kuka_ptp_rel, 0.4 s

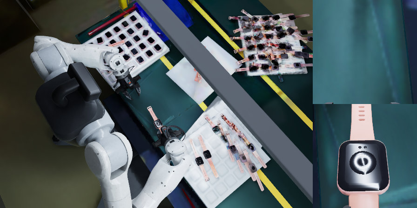R joints -123 -42 101 -124 -2 17 69, 232 -176 129, 9 62 -78, 99 -13 0, 17. L joints 99 -39 -61 -122 9 30 -57, 225 79 81, 1 -56 -83, -100 -1 0, 38. Camera 90 -350 1278, 16 26 -95, 83 -56 -1

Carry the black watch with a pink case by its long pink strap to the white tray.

R: PTP_REL {A1 0.34, A2 0.72, A3 0.07, A4 2.53, A5 0.71, A6 -1.68, A7 0.37}
R: GRIP(0.0)
L: GRIP(39.9)
